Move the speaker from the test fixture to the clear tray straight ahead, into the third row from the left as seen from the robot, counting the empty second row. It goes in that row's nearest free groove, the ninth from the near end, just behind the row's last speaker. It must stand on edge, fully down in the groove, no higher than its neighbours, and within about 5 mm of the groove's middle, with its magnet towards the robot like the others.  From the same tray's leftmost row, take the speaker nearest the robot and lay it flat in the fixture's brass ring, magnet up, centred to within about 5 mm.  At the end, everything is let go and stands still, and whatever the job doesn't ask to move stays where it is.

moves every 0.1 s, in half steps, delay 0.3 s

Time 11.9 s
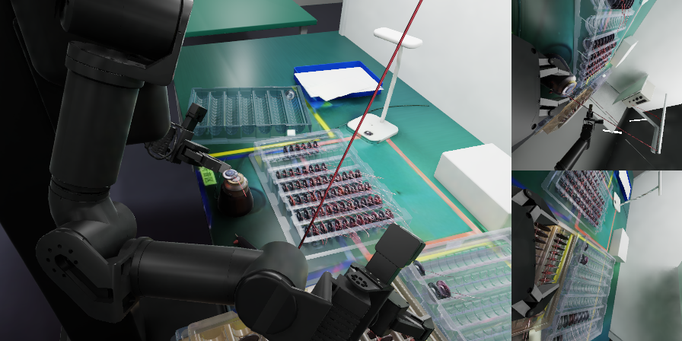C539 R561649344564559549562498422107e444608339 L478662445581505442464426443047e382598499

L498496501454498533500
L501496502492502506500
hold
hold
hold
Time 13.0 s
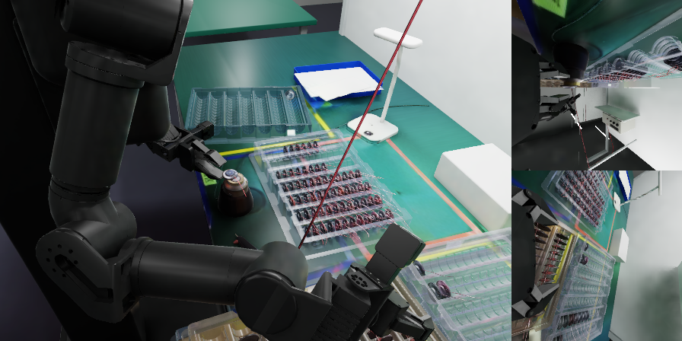C539 R561649344564559549562498422107e444608339 L477662443580506441505400497028e382595505

L511500487
L507500492
L502500495
L498500496
L498500496
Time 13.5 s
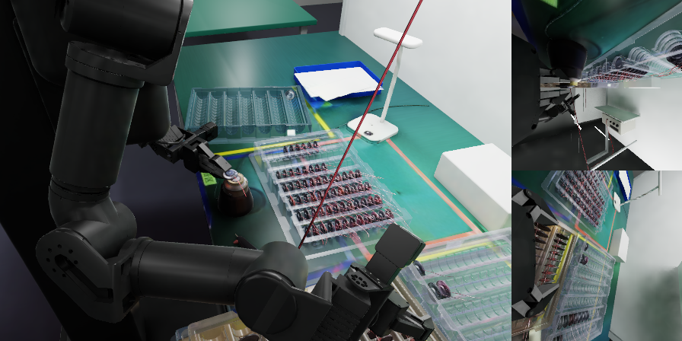C539 R561649344564559549562498422107e444608339 L480662442581506441505400496015e384596504

L498500496
L498500496
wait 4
L499500498500500500486
L500500500500500500485
L500500500500500500494
L498502501500500500495
L498502501500500500495
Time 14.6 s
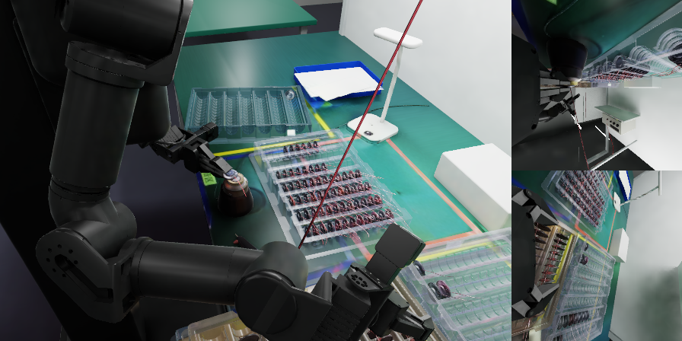C539 R561649344564559549562498422107e444608339 L480662441580506441504400497007e384597504

L500502500500500500495
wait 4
L501490502
L501480502502502499495
L510472506507508496495
L521472509513512495495
L535474515520518492495
L544476520524524490495
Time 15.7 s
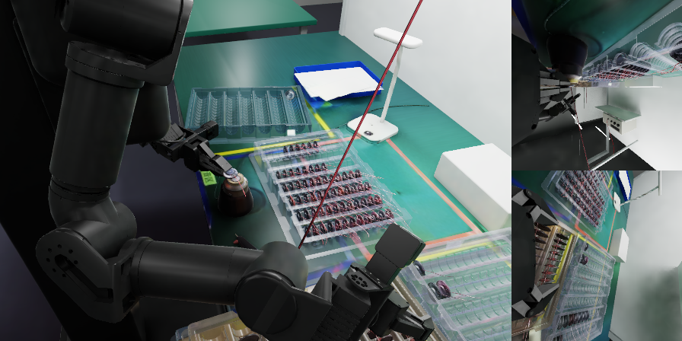C539 R561649344564559549562498422107e444608339 L480660441579507440505400495007e384596505

L552478525528526490495
L553480524530526489495
L554480521527526488495
L554480521527526488495
L555482523527528488495
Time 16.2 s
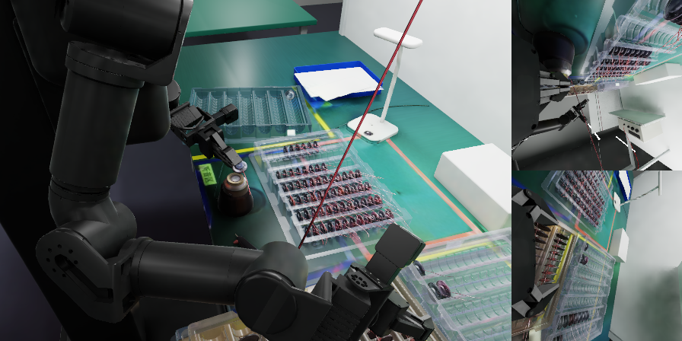C539 R561649344564559549562498422107e444608339 L488656444567517428498403475007e391594516

L555482523527528488495
L557486522529526487495
L555486519527526488495
L552486518527528488495
L553488519527528488495
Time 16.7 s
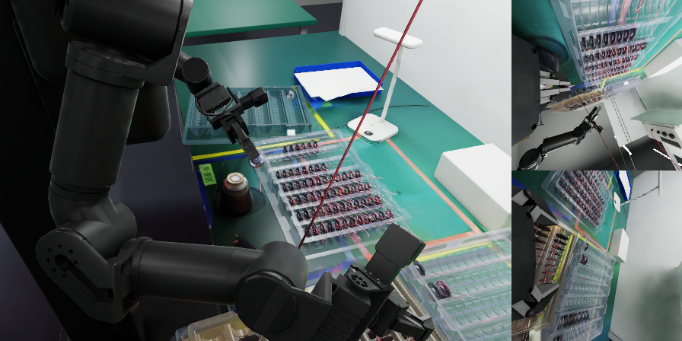C539 R561649344564559549562498422107e444608339 L498655448551531420484412455007e403595525

L556490520527526488495
L557490518527526488495
L555492514526526489495
L553492515526528489495
L553494515527528490495
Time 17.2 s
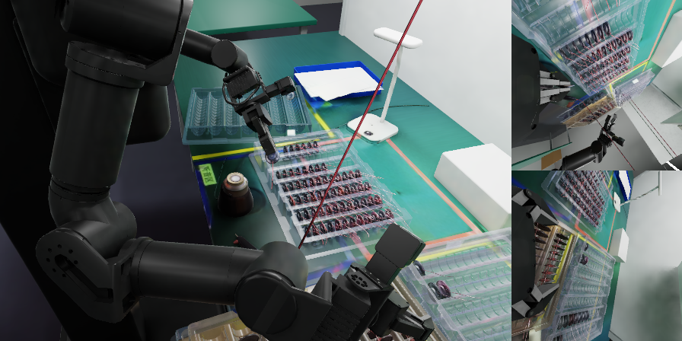C539 R561649344564559549562498422107e444608339 L509655454532551420462430440007e422595529

L555494514528526490495
L554496512527526488495
L551498511526528489495
L550500514527528490495
L550502514527528490495
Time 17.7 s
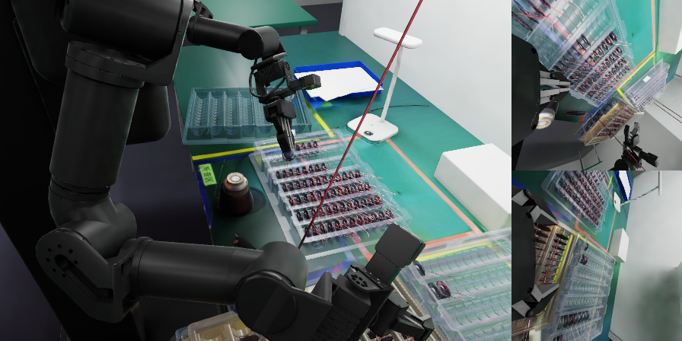C539 R561649344564559549562498422107e444608339 L521657459519569430443450435007e441593529

L550504514527528490495
L549506512528528492495
L549508512528528492495
L549508512527528490495
L548510513527528490495
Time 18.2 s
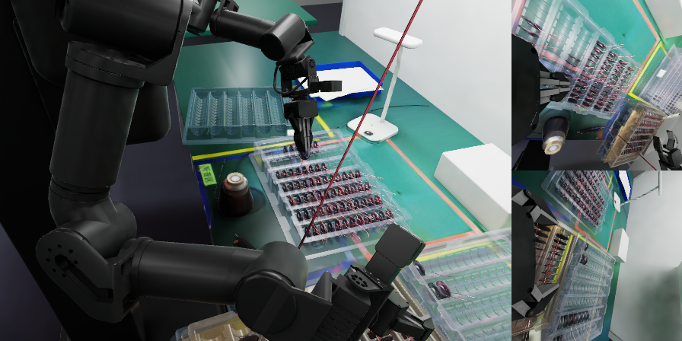C539 R561649344564559549562498422107e444608339 L532660464508584446424470442007e459587527

L545512512528528492495
L527506504516516496495
L523504501513514495495
L524508508513516495495
L524508503513516495495
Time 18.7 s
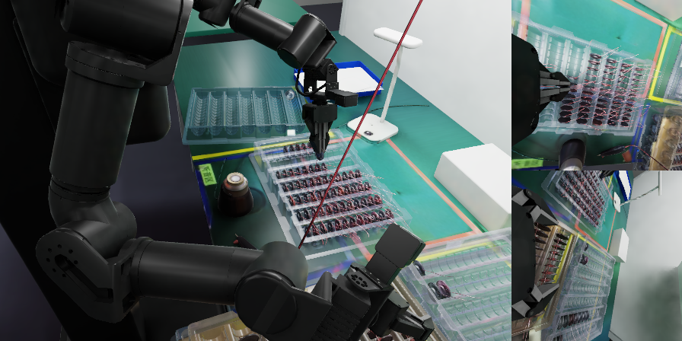C539 R561649344564559549562498422107e444608339 L543664468504594466411488456007e473581520

L520506503512512496495
L513504500508510498495
L512502501506508499495
L512502501508508498495
L513504500508508498495
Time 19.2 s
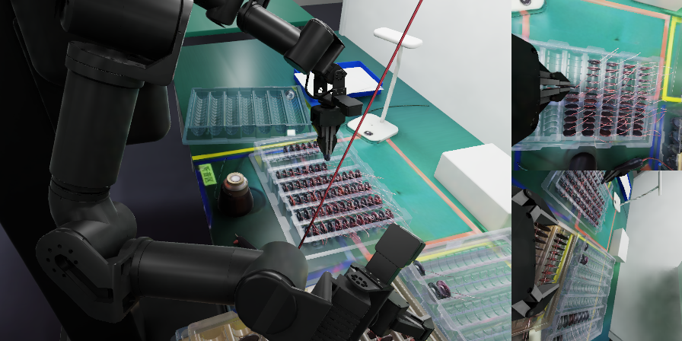C539 R561649344564559549562498422107e444608339 L548667471505597477406496465007e479579516

L512504498506510499495
L508502498504506498495
L503498496
L500498496
L500498496
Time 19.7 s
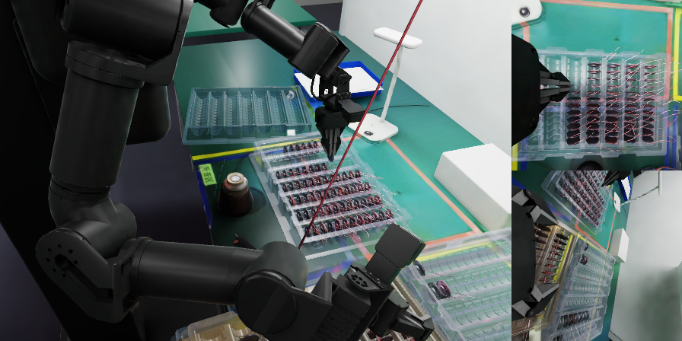C539 R561649344564559549562498422107e444608339 L551668472505598483404500471007e481578513

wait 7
L503504494
L505510488
L502516487500502500495
L500520491
L498522496
L497516499
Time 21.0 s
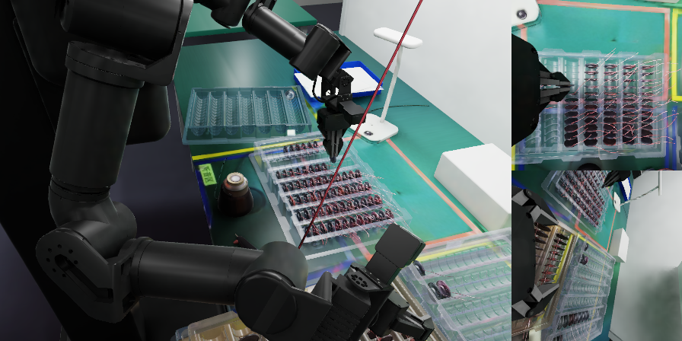C539 R561649344564559549562498422107e444608339 L553669470505598483404501472007e482578511

L496514500
L496516500
L496520500
L496516500
L496510500
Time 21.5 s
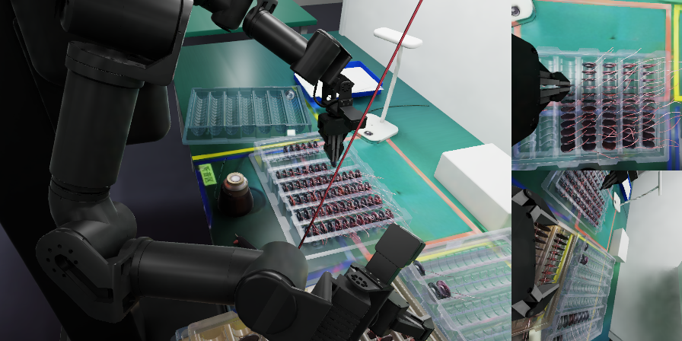C539 R561649344564559549562498422107e444608339 L553672469505598483404501472007e483579509

L496506500
L496504502
L496504502
L496504502
hold
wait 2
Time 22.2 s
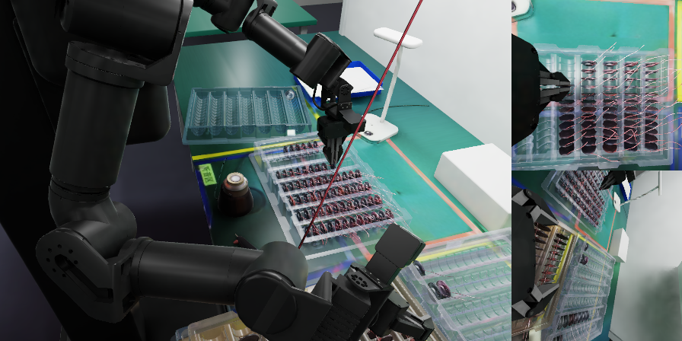C539 R561649344564559549562498422107e444608339 L553674469505598483404500472007e482580508

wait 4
L500502500
L500504500
L498508501
L499508498
L499508498
L500510500
L498510501
